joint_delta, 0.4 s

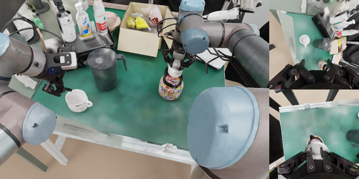R joints 87 -75 95 -109 -90 17, 587 -205 190, 0 0 -100, 34 94 0, 34. L joints 61 -114 125 -134 -96 87, 435 188 318, 41 -34 -84, 78 -35 52, 87. Camera -3 -7 858, 58 -2 -82, -1 -100 1

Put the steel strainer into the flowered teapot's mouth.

R501516517470497501518 L500500500500500500501
